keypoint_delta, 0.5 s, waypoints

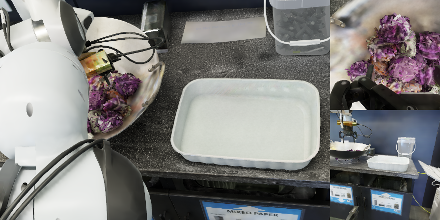R -334 680 625, -3 100 8, -94 0 -33, 88. Camera 873, -17 78 61, 98 21 0

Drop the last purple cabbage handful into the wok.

R482396398500504483491484591
